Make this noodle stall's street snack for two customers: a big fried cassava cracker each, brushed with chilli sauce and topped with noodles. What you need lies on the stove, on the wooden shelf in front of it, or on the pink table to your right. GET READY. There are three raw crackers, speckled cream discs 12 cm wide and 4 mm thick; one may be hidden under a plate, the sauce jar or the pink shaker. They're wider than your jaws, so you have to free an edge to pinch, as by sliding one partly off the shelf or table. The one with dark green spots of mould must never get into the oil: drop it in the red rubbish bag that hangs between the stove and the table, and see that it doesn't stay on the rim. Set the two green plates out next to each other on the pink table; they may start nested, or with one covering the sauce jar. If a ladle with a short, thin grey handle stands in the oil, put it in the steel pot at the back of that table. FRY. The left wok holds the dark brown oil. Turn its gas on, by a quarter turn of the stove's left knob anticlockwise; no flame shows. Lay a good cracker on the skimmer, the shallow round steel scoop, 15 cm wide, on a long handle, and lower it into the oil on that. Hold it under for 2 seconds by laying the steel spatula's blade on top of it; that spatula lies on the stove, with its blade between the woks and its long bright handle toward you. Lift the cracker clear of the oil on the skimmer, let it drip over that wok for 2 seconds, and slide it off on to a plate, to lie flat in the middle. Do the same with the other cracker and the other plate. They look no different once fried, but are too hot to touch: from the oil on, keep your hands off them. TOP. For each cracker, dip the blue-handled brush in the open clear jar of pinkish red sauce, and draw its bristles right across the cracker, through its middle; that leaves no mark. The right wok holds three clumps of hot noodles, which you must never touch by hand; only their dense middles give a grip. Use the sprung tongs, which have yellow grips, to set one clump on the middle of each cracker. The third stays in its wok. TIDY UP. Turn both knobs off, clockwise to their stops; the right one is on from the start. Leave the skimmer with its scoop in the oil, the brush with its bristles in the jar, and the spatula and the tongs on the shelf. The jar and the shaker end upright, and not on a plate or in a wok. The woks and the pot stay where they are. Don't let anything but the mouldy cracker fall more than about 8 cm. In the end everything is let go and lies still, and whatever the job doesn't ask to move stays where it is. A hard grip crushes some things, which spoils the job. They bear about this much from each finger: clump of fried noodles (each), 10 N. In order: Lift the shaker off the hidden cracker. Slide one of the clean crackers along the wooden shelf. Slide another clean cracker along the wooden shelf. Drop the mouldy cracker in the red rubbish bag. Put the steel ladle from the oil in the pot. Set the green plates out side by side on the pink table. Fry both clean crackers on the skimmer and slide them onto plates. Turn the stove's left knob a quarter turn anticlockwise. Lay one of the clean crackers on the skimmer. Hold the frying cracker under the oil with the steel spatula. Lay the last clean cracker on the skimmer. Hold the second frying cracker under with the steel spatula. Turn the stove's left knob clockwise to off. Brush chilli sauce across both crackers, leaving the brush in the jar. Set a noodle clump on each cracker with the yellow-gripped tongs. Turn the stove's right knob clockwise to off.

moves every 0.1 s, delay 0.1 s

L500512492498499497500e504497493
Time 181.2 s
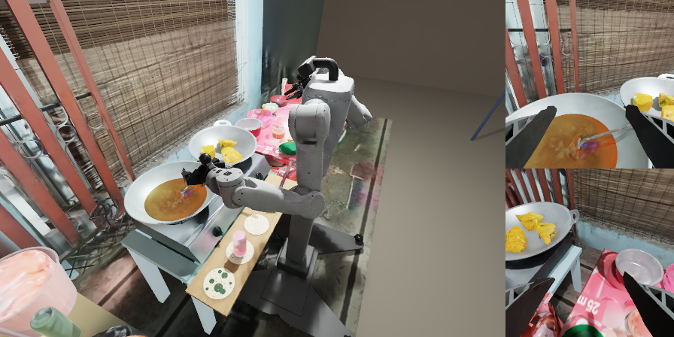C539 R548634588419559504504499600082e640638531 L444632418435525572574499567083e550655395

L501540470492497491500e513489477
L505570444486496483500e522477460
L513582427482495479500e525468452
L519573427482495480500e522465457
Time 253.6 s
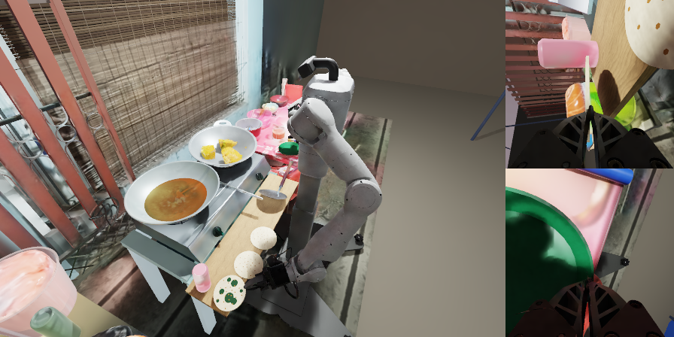C539 R585721581531595494594468485000e623605576 L492713343406524477524597506004e589630381

R501500500501500506514
R502501500502500510509
R506501499501499507500
R507501497501500507508e529508480
R503501498501501509509
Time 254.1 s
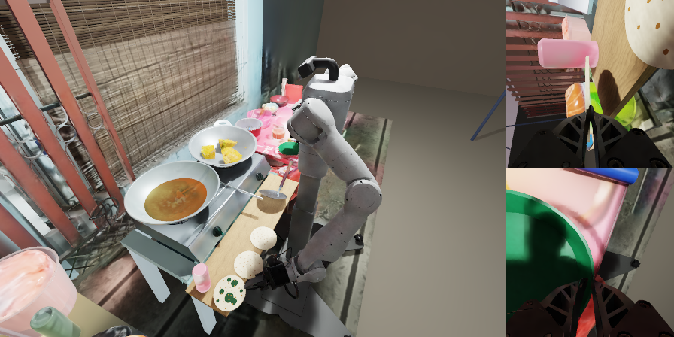C539 R585721581521598496597479485011e626600575 L492713343406524477524597506004e589630381

R502500498501501509506
R501500500501500507500
R500501499501500504500
R500502500500500503500
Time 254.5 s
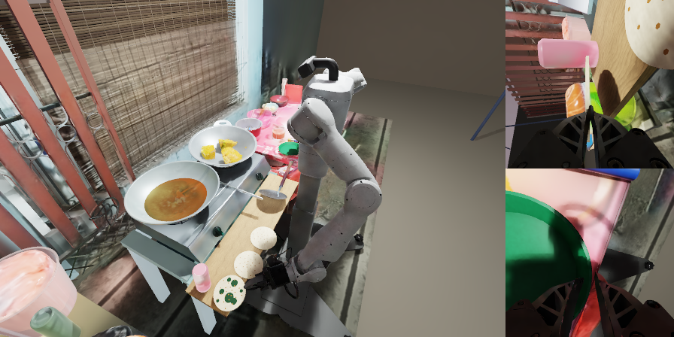C539 R586722581510599497598490484018e636602567 L492713343406524477524597506004e589630381

hold
R501502501
R500502501
R500503501
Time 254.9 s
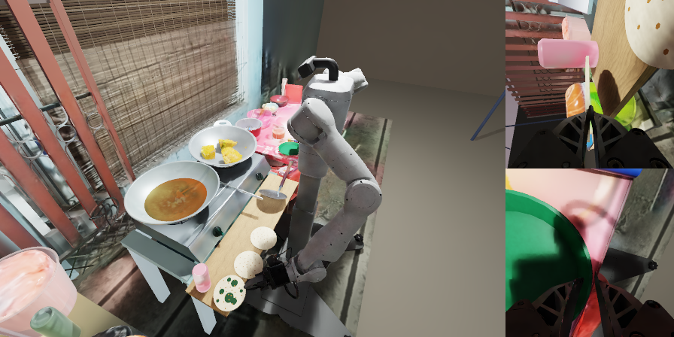C539 R586722581508600497598492484018e637603566 L492713343406524477524597506004e589630381

R500503501
hold
hold
hold
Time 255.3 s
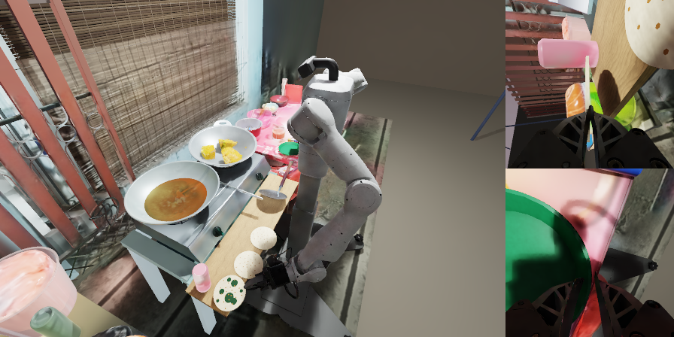C539 R586723581508600497598492484018e636603566 L492713343406524477524597506004e589630381

R499500501501500501482
R499500500501500501482
R500500499500500500493
R500500499500500500493
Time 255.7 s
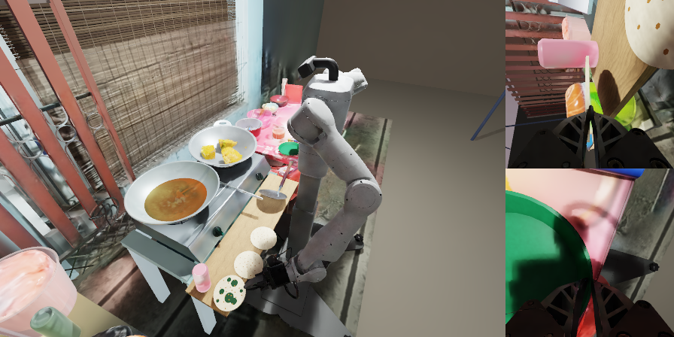C539 R586723581507600498598493484009e636603567 L492713343406524477524597506004e589630381

R500500499500500500493
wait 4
R501499500499500497493
R501497500498500493493
R500495501499500492493
R498494502499500493492
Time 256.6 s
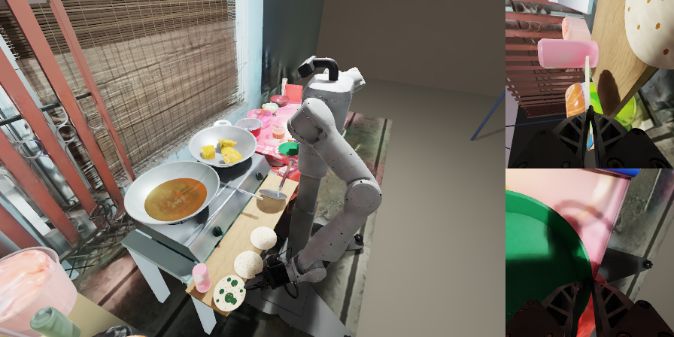C539 R586722581513599496598486484009e633602569 L492713343406524477524597506004e589630381

R497493502499500494492
R497492502499499494493
R498495502500499496493
R498498502
